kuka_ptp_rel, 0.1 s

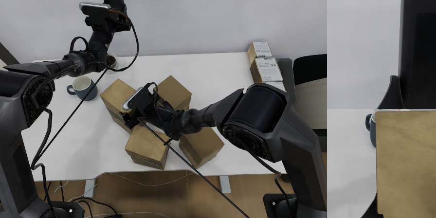R joints 50 130 -65 4 -35 -3, 348 124 172, 58 68 -46, 76 -65 1, 77. L joints -12 128 -82 -1 -46 1, 611 157 355, 97 -23 7, -23 -97 0, 62. Camera -1 3 770, 48 1 -88, -3 -100 -3

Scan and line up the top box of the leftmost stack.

R: PTP_REL {A1 -0.35, A2 -2.67, A3 0.30, A4 0.16, A5 3.88, A6 0.40}
R: GRIP(60.3)
L: GRIP(44.7)
